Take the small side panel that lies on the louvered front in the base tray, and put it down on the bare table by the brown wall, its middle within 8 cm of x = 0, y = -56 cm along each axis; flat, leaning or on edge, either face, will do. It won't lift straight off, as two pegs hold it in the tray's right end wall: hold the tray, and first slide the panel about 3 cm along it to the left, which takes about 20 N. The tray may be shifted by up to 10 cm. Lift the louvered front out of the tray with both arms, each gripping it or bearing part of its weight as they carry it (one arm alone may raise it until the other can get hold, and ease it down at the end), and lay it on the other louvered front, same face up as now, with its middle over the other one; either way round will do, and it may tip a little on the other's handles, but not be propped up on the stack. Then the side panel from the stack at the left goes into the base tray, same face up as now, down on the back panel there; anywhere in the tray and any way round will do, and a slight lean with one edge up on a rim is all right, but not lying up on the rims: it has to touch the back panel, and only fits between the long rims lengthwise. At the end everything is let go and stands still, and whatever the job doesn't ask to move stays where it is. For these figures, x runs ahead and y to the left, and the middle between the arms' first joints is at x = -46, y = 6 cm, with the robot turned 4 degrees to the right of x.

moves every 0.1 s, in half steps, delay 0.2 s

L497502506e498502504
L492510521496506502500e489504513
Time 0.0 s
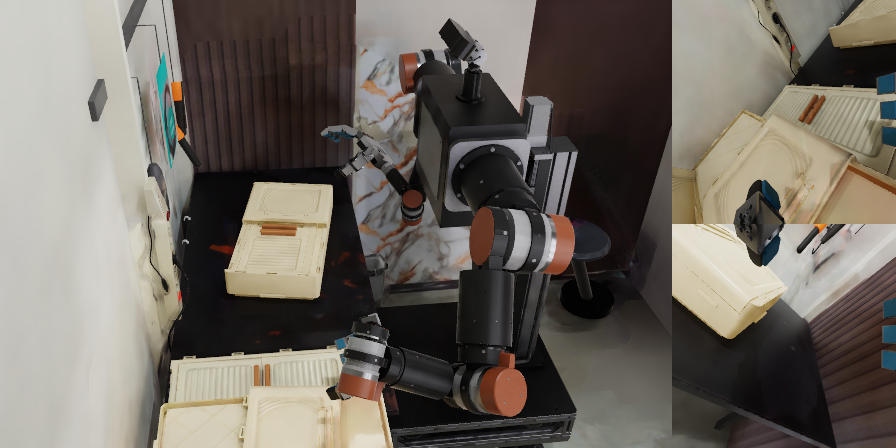C534 R500790763423563491513502401142e584782778 L498787522407536490502531595145e563764494

L483516542492512501500e477506526
L473518561488518503500e464506538
L467516581483524508500e456506550
L462510594479530512500e449502559
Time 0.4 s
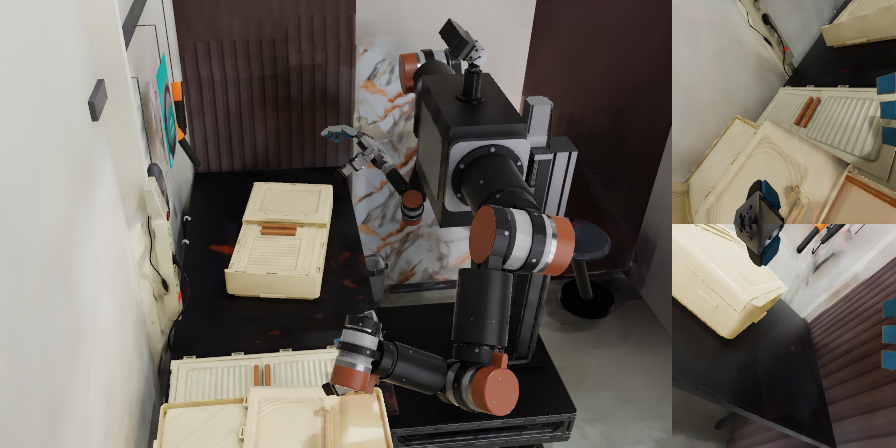C534 R500790763423563491513502401142e584782778 L494791530406535496509537592145e558765499

L458500606476534516500e443496566
L456486614474536521500e442488570
L455472616469540527500e442480572
L456458612466540533500e444474572
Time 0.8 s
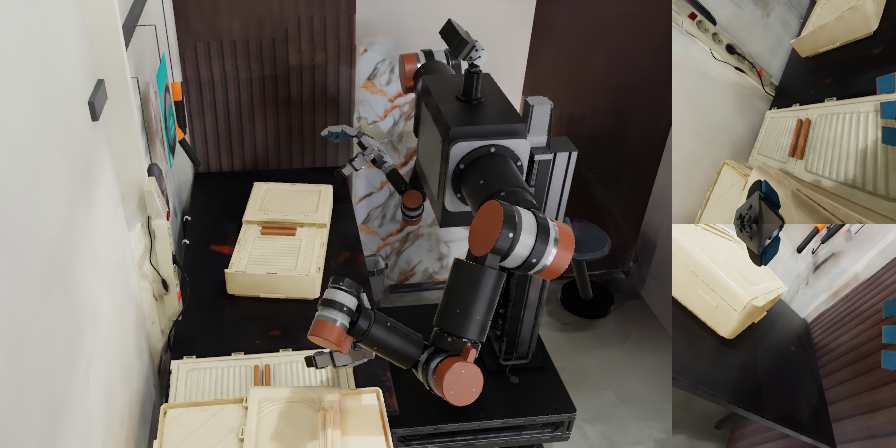C534 R500790763423563491513502401142e584782778 L485792552404524513525555579145e547764513

L460446606468538535500e448470569
L465438599470536537500e455466564
L470438587472530535500e462466554
L478442572476524532500e471470545
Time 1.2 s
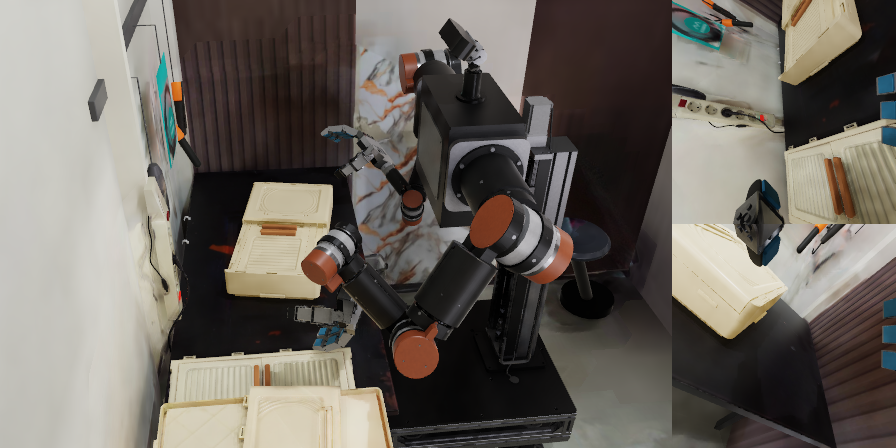C534 R500790763423563491513502401142e584782778 L477781574407506537527579555145e537758526

L486452555483518524500e480478532
L495472532493512513500e490486519
L499490512497504506500e497496506
hold
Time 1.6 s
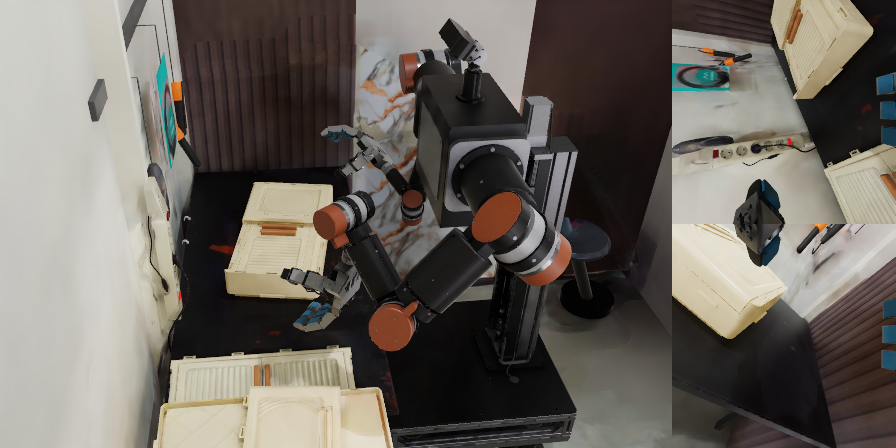C534 R500790763423563491513502401142e584782778 L473772586413496550519589541145e532754534

hold
hold
hold
L498502502498502502500e500498498
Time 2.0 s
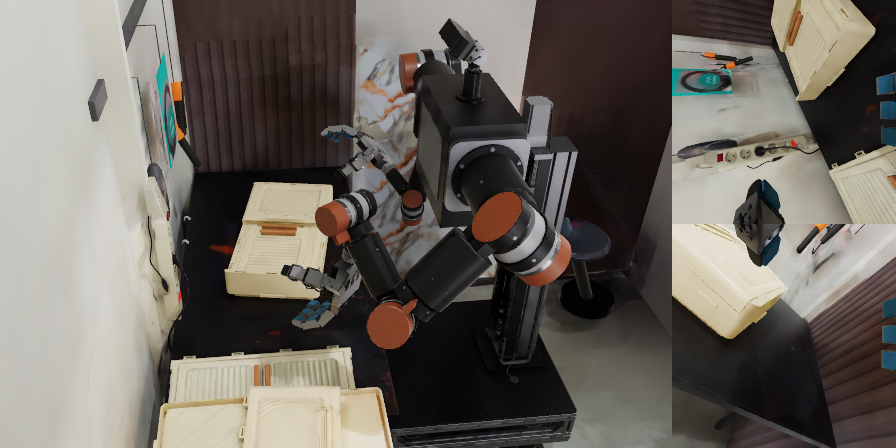C534 R500790763423563491513502401142e584782778 L473772586413495549518590540145e532753534

L494506503493506505500e500498498
L487512505487510509500e502500496
L481518508480514514500e502500496
L479524512474520519500e503500492
L476528514467526523500e503500490
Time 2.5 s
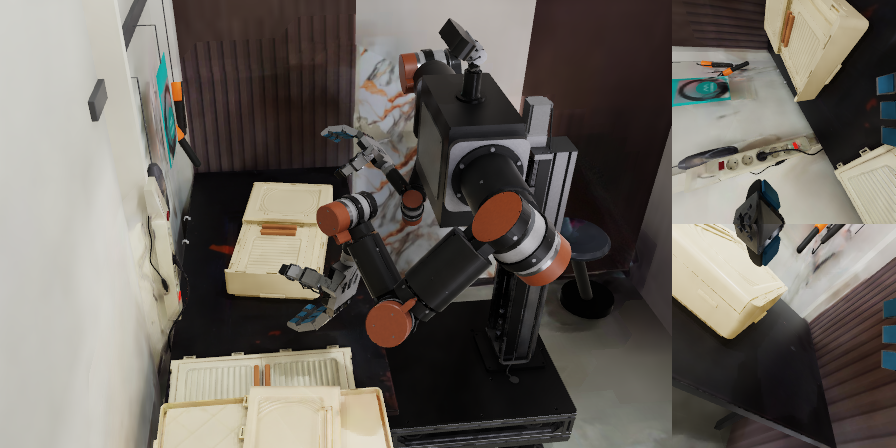C534 R500790763423563491513502401142e584782778 L471774587418494556514594530144e532753534

L474530513461532526500e503498488
L476532516455538527500e503498486
L478532518446544530500e502496486
L482534520442548532500e502496484
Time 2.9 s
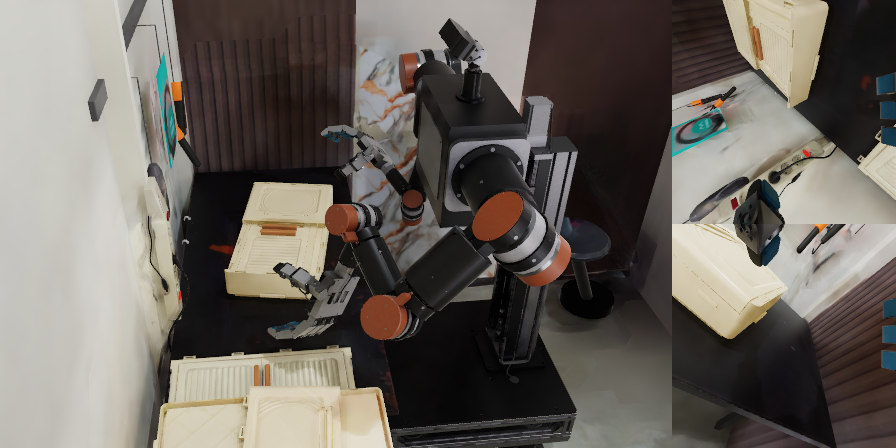C534 R500790763423563491513502401142e584782778 L466779591432497573501600505144e532753532

L489538525438554534500e502496482
L499540526432558533500e502494480
L509544525428560532500e500492482
L517548526426560532500e498490482
